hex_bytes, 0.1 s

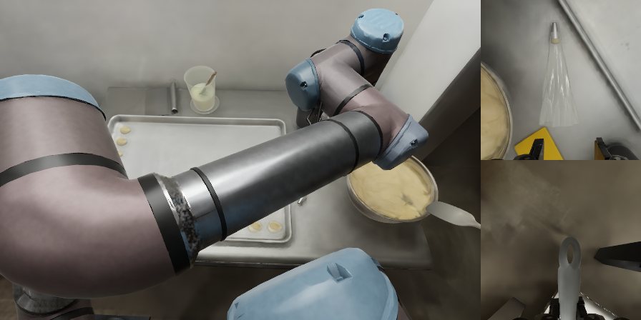R 539 475 100, 5 100 -7, -86 0 -51, 17. L 246 540 431, 10 98 14, -80 0 60, 50. Camera 752, -1 85 53, 100 1 0

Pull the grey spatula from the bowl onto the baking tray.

800800800800800800FFF7FD7FC7FF8008008006D8
